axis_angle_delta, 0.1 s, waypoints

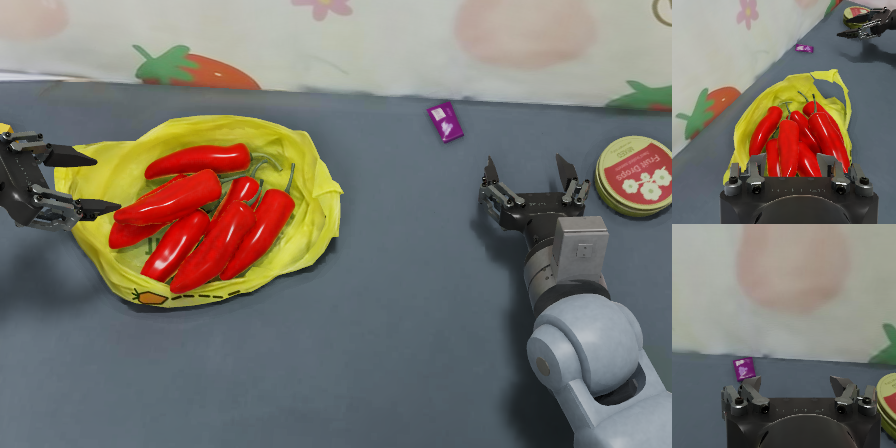R 600 -145 55, 90 7 -43, 8 -100 0, 79. L 491 321 163, 35 -54 -77, -84 -55 0, 59. Camera 122 59 934, 40 2 -92, 5 -100 0

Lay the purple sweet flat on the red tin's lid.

right position: 4.3 7.3 -2.3; rotation: -0.03 0.22 0.98 6.2; gripper: 6.8
left position: 0.0 0.0 0.0; rotation: -0.31 -0.14 0.94 0.2; gripper: 5.9
